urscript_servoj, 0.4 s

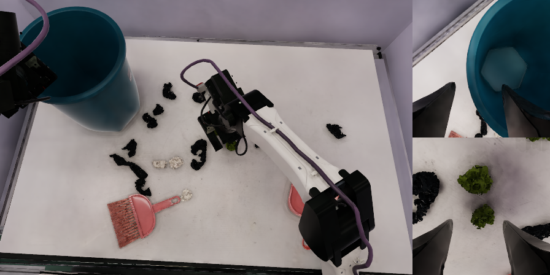R joints 33 131 110 -53 0 -2, 403 -51 49, 23 15 -96, 56 -83 1, 64. L joints -3 96 107 -61 -34 -40, 406 368 301, 55 55 -63, 75 -65 8, 60. Camera 147 2 763, 34 1 -94, 4 -100 1
servoj([0.5769, 2.2873, 1.9196, -0.9315, 0.0036, -0.0272]) # right
rq_move(61) # right
servoj([-0.0538, 1.6747, 1.8598, -1.0594, -0.5980, -0.7065]) # left
rq_move(73) # left

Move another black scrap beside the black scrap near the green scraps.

servoj([0.5766, 2.2413, 1.9415, -0.9634, -0.0012, -0.0260]) # right
rq_move(59) # right
servoj([-0.0518, 1.6747, 1.8540, -1.0582, -0.5986, -0.7052]) # left
rq_move(74) # left
